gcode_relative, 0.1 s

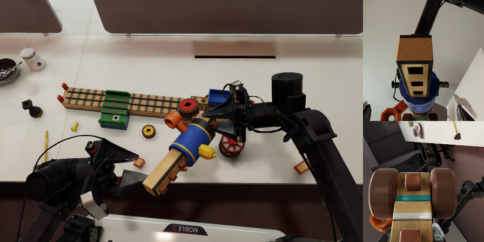R 274 -37 354, -6 97 -22, -32 -23 -92, 31. L 144 108 364, 5 -97 22, -29 -23 -93, 79. Camera 15 5 878, 43 4 -90, 8 -100 0

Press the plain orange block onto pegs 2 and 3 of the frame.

T1 G91 G1 X-0.1 Y-0.1 Z0.3 A0.0 B0.0 C0.0 S0.0
T2 G91 G1 X0.0 Y0.0 Z0.0 A0.0 B0.0 C0.0 S76.2
